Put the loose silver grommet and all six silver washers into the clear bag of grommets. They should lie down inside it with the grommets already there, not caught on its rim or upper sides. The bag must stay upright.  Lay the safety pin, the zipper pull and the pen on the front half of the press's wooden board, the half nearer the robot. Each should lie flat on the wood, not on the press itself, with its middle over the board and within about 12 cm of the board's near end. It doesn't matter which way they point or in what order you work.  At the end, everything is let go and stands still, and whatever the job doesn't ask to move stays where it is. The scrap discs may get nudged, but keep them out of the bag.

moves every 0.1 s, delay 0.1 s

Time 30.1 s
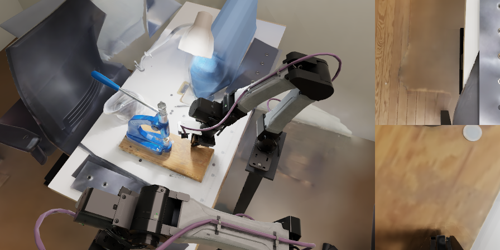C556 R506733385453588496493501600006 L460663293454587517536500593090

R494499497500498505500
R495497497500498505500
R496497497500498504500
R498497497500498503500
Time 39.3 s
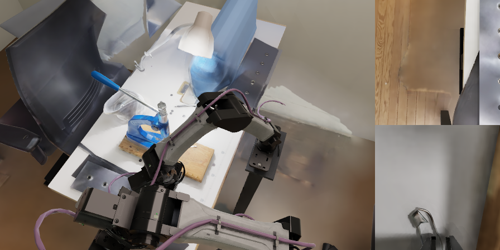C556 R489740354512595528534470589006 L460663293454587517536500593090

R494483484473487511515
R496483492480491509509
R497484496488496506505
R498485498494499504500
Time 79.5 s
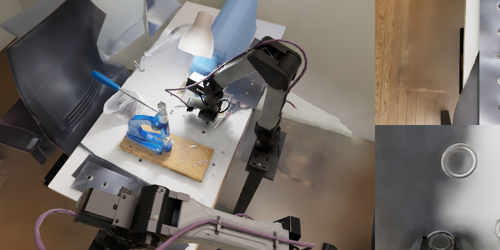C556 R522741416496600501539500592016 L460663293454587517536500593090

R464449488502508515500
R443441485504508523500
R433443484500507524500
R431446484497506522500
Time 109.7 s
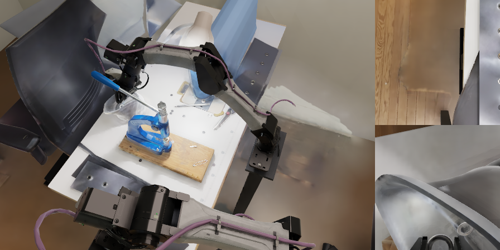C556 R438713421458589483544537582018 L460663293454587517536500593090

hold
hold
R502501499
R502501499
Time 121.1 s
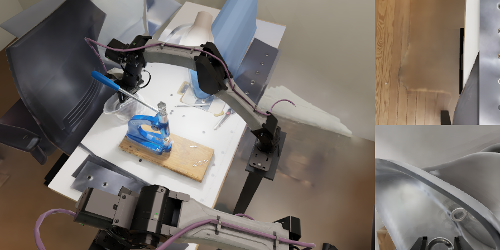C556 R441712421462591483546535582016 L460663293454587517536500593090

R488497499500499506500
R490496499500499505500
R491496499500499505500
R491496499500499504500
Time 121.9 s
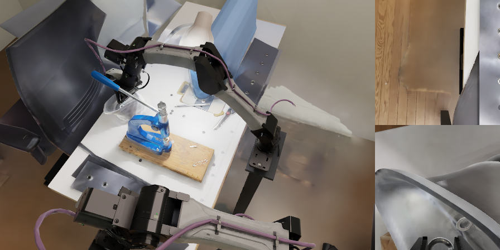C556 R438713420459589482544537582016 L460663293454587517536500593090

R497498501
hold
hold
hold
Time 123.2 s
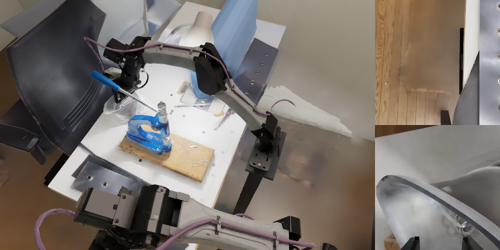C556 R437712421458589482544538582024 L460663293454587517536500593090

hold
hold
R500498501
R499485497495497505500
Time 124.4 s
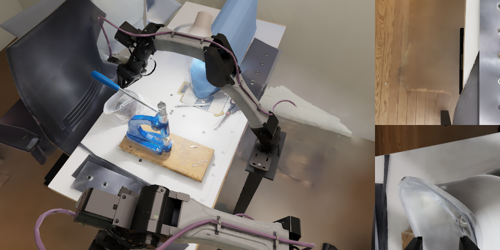C556 R442701427446581477539548578022 L460663293454587517536500593090

R545489501538504502500
R553501497539502499500
R553507499538500499500
R552514505535499498500
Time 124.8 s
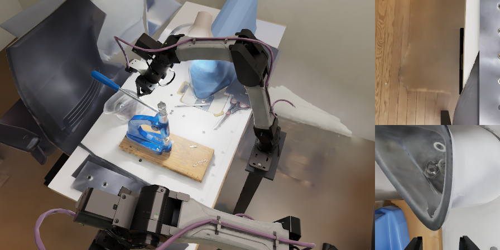C556 R461704421450587501541522588022 L460663293454587517536500593090

R552520509532498498500
R552525511528495496500
R553527511526492495500
R551526520520490493500
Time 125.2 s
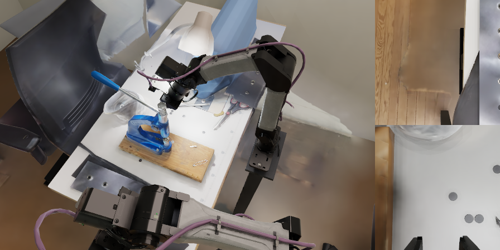C556 R480714418457588519539499592022 L460663293454587517536500593090

R551525528515489491500
R537518540510493493506
R528515545507496495506
R510514539505498498508
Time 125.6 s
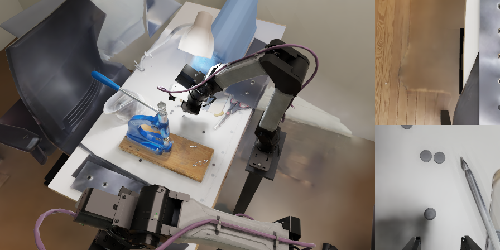C556 R499726423466590527530484594024 L460663293454587517536500593090

R500520531503499499505
R497522519501499498500
R495517513500499499500
R496508509500500500500
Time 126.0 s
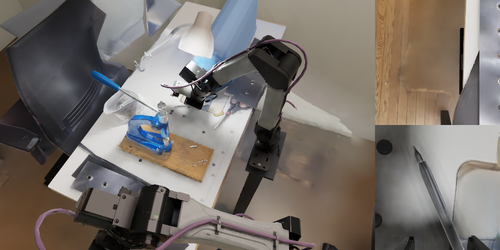C556 R503733433470591529531480593032 L460663293454587517536500593090

R497502507
R498499506
R498498506
R498498506
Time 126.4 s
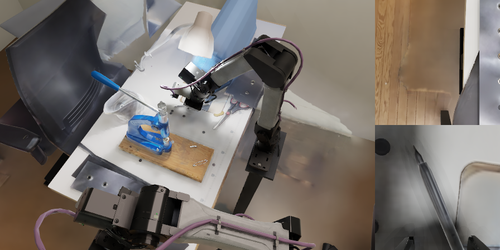C556 R503735434470591529530481593032 L460663293454587517536500593090

R499498505
R499499505
R499498505
R498499504
R498499503
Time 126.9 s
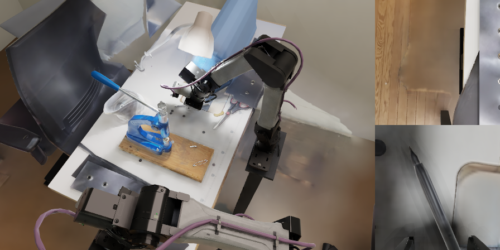C556 R503735434470591529531480593032 L460663293454587517536500593090

R497499502
R498498502
R498498502
hold
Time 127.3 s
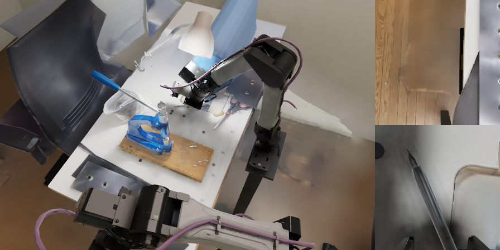C556 R503735435470591529530480593032 L460663293454587517536500593090

hold
hold
hold
R496505502
R492509505501500501500
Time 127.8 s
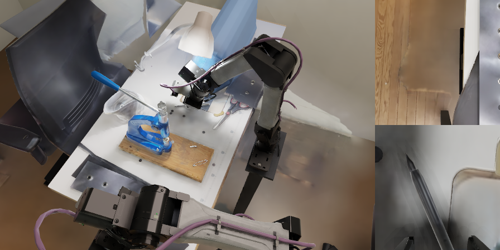C556 R502735435470591529531480593032 L460663293454587517536500593090

R492513505
R495513503
R498509501500500501500
R501508499
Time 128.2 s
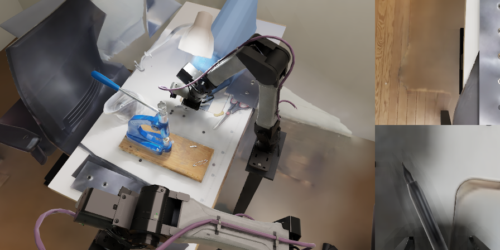C556 R500738437469591529531480593032 L460663293454587517536500593090

R504507497499500498500
R505506497
R505505496
R505504496
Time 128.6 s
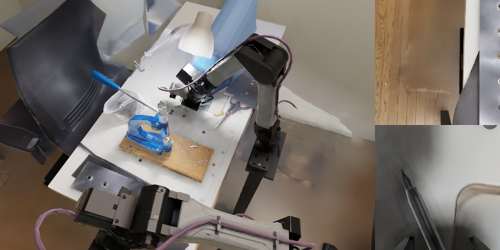C556 R500739437469590529531480593032 L460663293454587517536500593090

R505504497499500498488
R505504497499500498488
R505504497499500498493
R505504497
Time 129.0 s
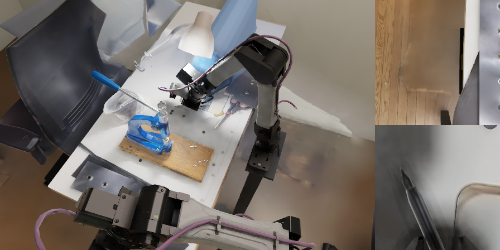C556 R500739437469590529531480593020 L460663293454587517536500593090

R505504497
R504503497
R504503497500500499495
R504503498500500499495
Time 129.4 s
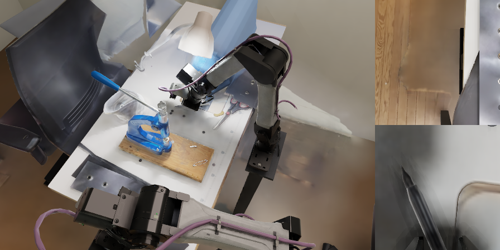C556 R500740437469591529530481593019 L460663293454587517536500593090

R504503498
R504502499
R504502499
R504502499
R504502499500500498495
R504502499500500498495
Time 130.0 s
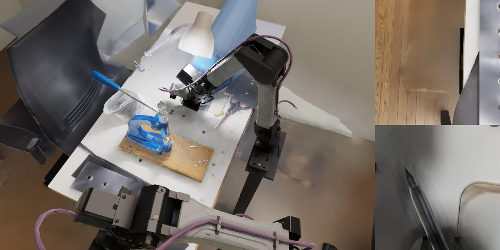C556 R500740436469591529530481593015 L460663293454587517536500593090

R504502499
R504502499
R504502500
R504502500
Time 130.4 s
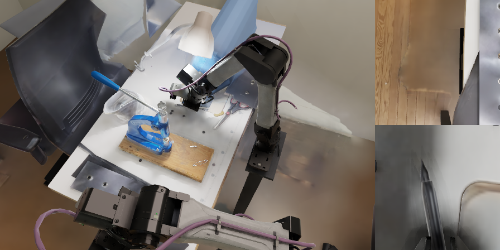C556 R500740436469591528530481593011 L460663293454587517536500593090

R504502500
R503502499
R503502499
R504502499
R504502500
R504502500500501499494
R504502500500501499494
R503502499
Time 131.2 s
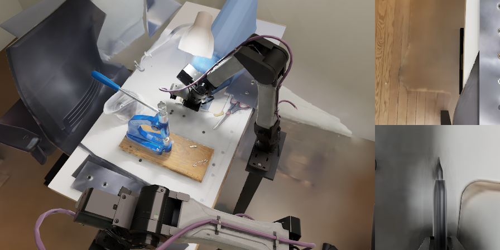C556 R500740436469591529530481593007 L460663293454587517536500593090

R502501499
R502501499
R503501500
R503501500
R503501500
R502501499
R502501499
R502501499
R503501500
R503501500
R503501500
R508497494498499497500
R513493489497499495500
R517484476498495496500
R517476466499492498500
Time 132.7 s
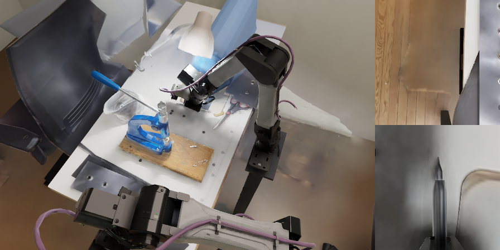C556 R503740435472592528530480593007 L460663293454587517536500593090

R515470449501487502500
R509466439502483506500
R506469433503481507500
R505473432502482507500
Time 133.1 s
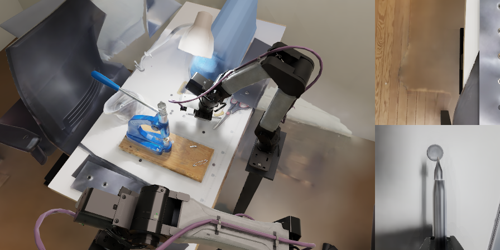C556 R512734418472593525515479597007 L460663293454587517536500593090

R497476430501482508500
R491478428499482508500
R475478426497480508500
R463479425495479508500
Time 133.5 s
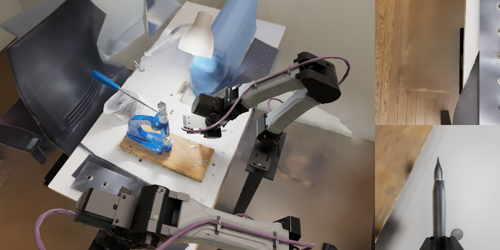C556 R514729397465591520492476597007 L460663293454587517536500593090

R451483436494482508500
R443485446493486510500
R451494464493492511500
R462499475493496511500
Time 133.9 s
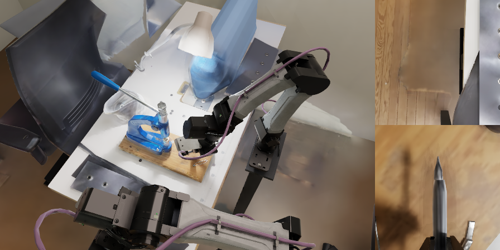C556 R508729377464593511469478592007 L460663293454587517536500593090

R473500482493498510500
R479500486493498508500
R485499487494498507500
R486498488494499506500
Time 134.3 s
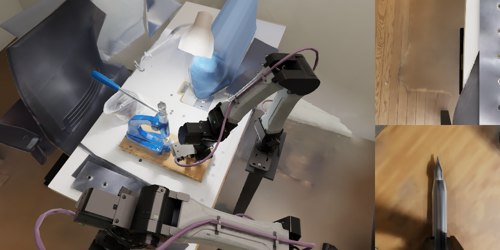C556 R503733375463592509467477592007 L460663293454587517536500593090

R488496489495499505500
R490496489495499504500
R491496489495499503500
R491496489495499503500
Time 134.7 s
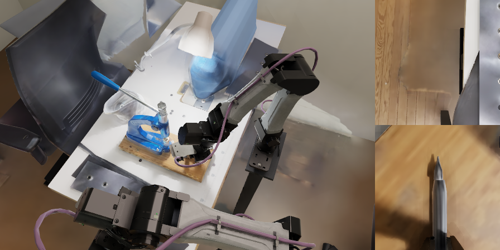C556 R502734374461592509467477592007 L460663293454587517536500593090

R491496489495498503500
R491496489495498503500
R491496489495498503500
R491496490495499503500
R491496490495499503500
R492496491496499503500
R492496491496499503500
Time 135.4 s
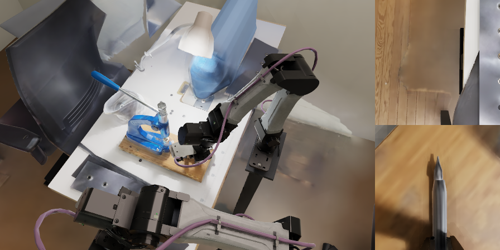C556 R502734374461592508467478592007 L460663293454587517536500593090

R493496492496499503500
R493496494497499502500
R495496496498500502500
R495496497
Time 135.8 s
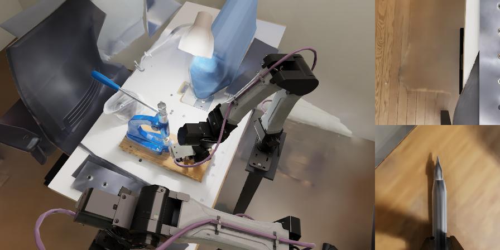C556 R501734372460592505466480592007 L460663293454587517536500593090

R496496499
R496496500
R496497501
R497497501
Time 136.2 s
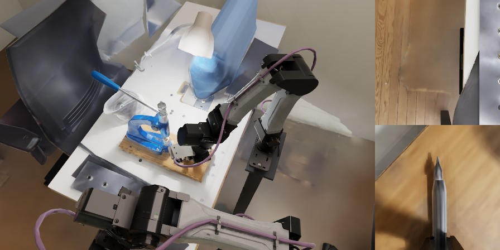C556 R501734371460592504466481592007 L460663293454587517536500593090

R498498502
R499498502
R499498501
R507500507503501497508
R515501513506502494508
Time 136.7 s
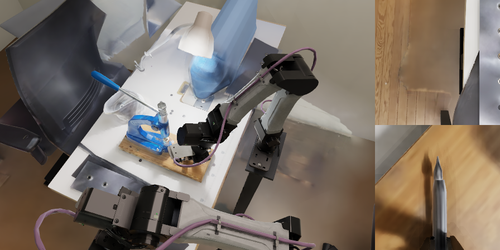C556 R501734371459591504466481592006 L460663293454587517536500593090

R515495514504505495506
R513487514502509498500
R511480518499517504500
R510478522498525509500
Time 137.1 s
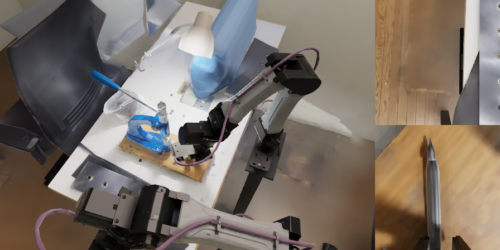C556 R503732373461592507470480593013 L460663293454587517536500593090

R515481532497533513500
R524489540497539514500
R529497545498542514500
R527498546499543515500
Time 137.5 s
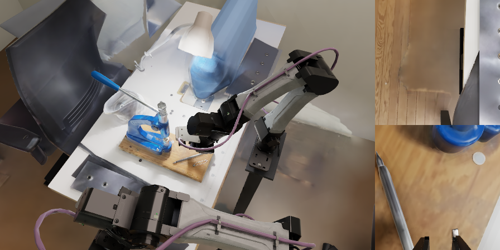C556 R505724380450585516501482598013 L460663293454587517536500593090

R523499547501543516500
R521498548502543517500
R518498548503543519500
R515496548504543520500
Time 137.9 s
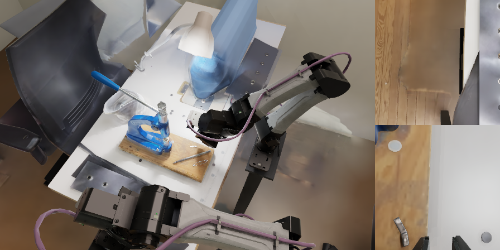C556 R511723391447577535541487590013 L460663293454587517536500593090

R513497549506543520500
R512497549507542519500
R513500550509542517500
R514501550510542516500
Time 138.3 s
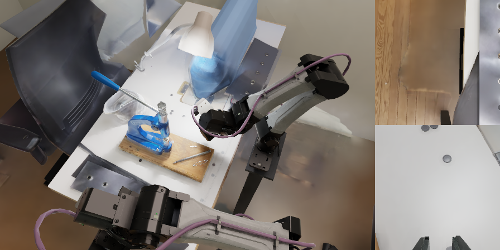C556 R513723404454567557574494567013 L460663293454587517536500593090

R515502549512542515500
R514500547513542514500
R509497546514540513505
R507497546515539511505
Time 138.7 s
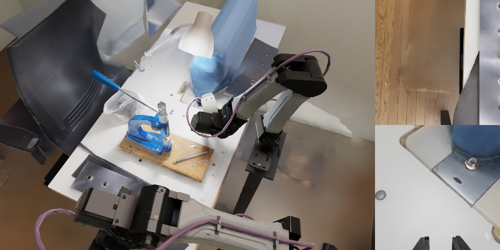C556 R517727415473560575593496537013 L460663293454587517536500593090

R502501544514533509508
R499505542513527506505
R499511540511518503507
R499515539509512501505
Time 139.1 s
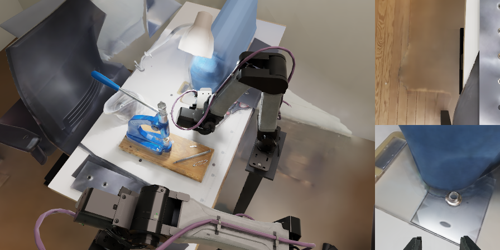C556 R514730430498551586600504500024 L460663293454587517536500593090

R507515530506507497500
R512512522504504494500
R513505512503502494500
R515503505502502493500
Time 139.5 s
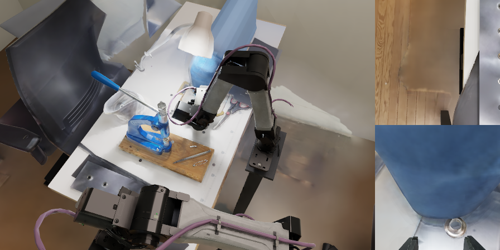C556 R514735438505548587599505491027 L460663293454587517536500593090

R516503501502502492500
R517504501501502492500
R517504501501502491500
R516503501502501492500
R516503501502501492500
R516503501502502492500
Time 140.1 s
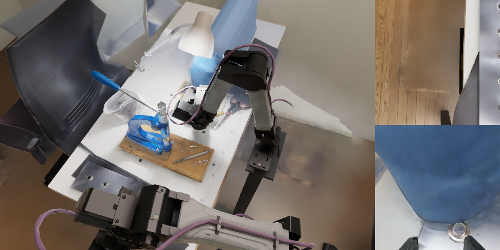C556 R514735439505548588599505491027 L460663293454587517536500593090

R514502501501502493500
R511501501501501495500
R507499500501501497500
R504499500
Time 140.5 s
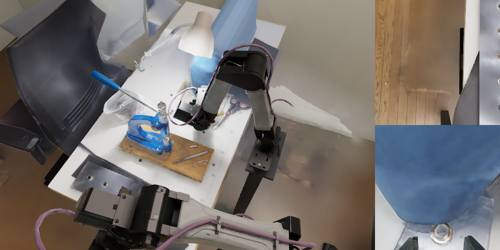C556 R517736439509547588599501490027 L460663293454587517536500593090

hold
R498499500
R498499500
R498499500
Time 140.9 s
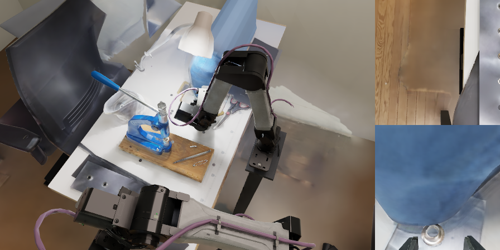C556 R518736439510546588599498490027 L460663293454587517536500593090

R498499500
R497499500
R498499500
R497499500
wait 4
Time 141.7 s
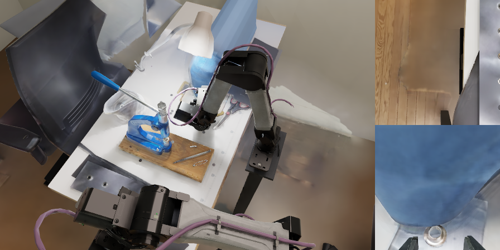C556 R518736439510546588599498489027 L460663293454587517536500593090

hold
R495503506500498502500
R490506512501497503500
R493510513500498502500
R498515511
R501513505498498498500
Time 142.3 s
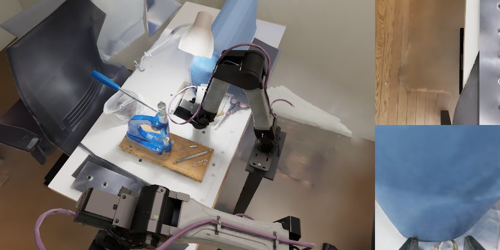C556 R517737443509544589599501489027 L460663293454587517536500593090

R502512502498499498500
R503509499497499498500
R503508498497499498500
R503507498498499499500
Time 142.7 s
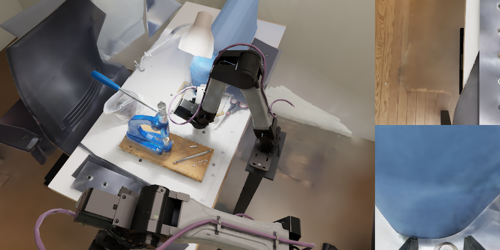C556 R517738444510544589599500489027 L460663293454587517536500593090

R502507498498499498500
R502507498498499499500
R502507499498499499500
R502506499498499499483
R502505499498499499483
R502504499498499499490
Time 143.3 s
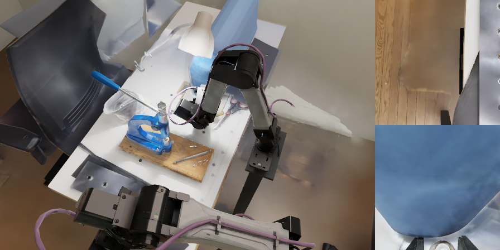C556 R517739444510544589599500489020 L460663293454587517536500593090

R503505498498499498500
R502504498498499499500
R502504498
R502504498498499498500
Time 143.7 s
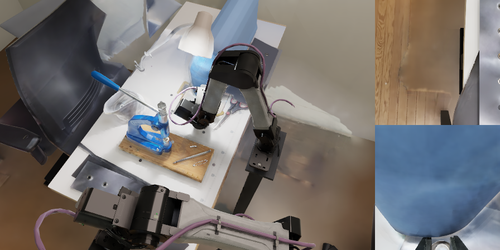C556 R517739444510544589599501489011 L460663293454587517536500593090

R502504498498499498500
R502504498498499498500
R501504498
R501503499
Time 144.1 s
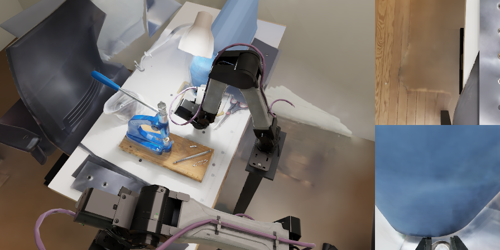C556 R517739444509544589599501489011 L460663293454587517536500593090

R501503499
R501503499
R501503499
R501503499
R501503499498500499495
R501503499498500499495
R501503499
R501503499
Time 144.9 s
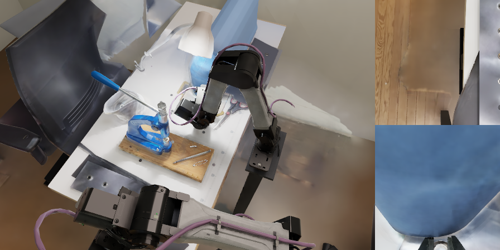C556 R517739444509544589599500489008 L460663293454587517536500593090

R501503499
R501503499
R501503499
R501503499
R501503499
R501503499
R501503499
R501503499
R501503499
R507501491496500496500
R514499483495501493500
R504488471490494492500
R491477461487487494500
R465463458483474502500
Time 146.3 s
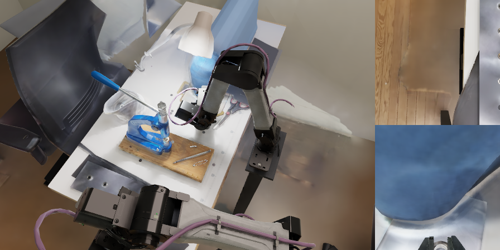C556 R519739441512547587599495490008 L460663293454587517536500593090

R447451462482466509500
R440447468481463512500
R438449470480460511500
R434450471479461509500
